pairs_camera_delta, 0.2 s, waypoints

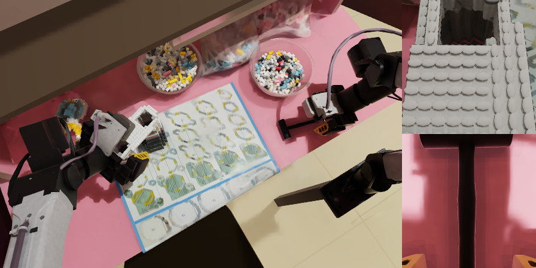R 295 -38 748, -48 38 79, -28 -92 28, 47. L -166 19 644, 46 -31 83, 78 60 -21, 92. Camera 728, 0 -28 -96

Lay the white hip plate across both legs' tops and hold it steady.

R: grip=+12 | L: position x=-2 y=-9 z=-15 rotation rx=+2.1 ry=-1.0 rz=-0.1 grip=+2
